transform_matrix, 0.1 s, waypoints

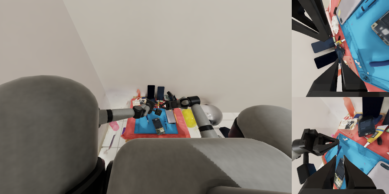R 490 -70 127, 23 82 -52, 54 -56 -63, 20. L 515 3 108, 64 -43 -64, -53 37 -76, 6. Base. Camera 64 61 667, 71 0 -71, 0 -100 0
right matrix: 0.809 0.540 0.234 0.490 0.134 -0.555 0.821 -0.070 0.573 -0.632 -0.521 0.127; gripper: 0.020
left matrix: -0.564 -0.528 0.635 0.515 -0.826 0.370 -0.426 0.003 -0.010 -0.765 -0.644 0.108; gripper: 0.006
base: 0.000 0.000 0.000

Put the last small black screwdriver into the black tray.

right matrix: 0.809 0.537 0.239 0.489 0.135 -0.565 0.814 -0.069 0.572 -0.627 -0.529 0.127; gripper: 0.021
left matrix: -0.566 -0.530 0.632 0.514 -0.824 0.378 -0.422 0.003 -0.015 -0.760 -0.650 0.107; gripper: 0.000
